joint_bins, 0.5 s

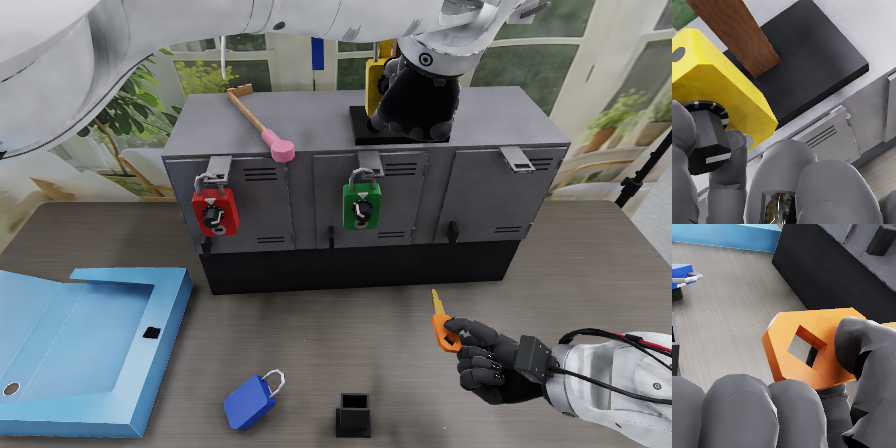R joints -107 -25 78 -118 116 29 -21, 390 -171 196, 69 70 20, 7 -33 94, 5, tips -24 -146 194, -15 -148 187, -16 -120 109, -5 -119 103, 9 -115 89. L joints -33 -103 26 -52 150 -29 81, 573 -80 475, 99 12 -8, -7 -9 -99, 18, tips -28 158 177, -16 173 172, -9 140 101, 4 137 77, 16 137 66. Camera 78 -9 697, 73 0 -69, 0 -100 0

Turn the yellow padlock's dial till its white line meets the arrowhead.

128 128 128 128 128 128 128 0 128 128 128 128 128 128 128 128 128 128 128 128 128 128 128 140 183 93 71 99 101 60 0 128 128 128 128 128 128 128 128 128 128 128 128 128 128 128
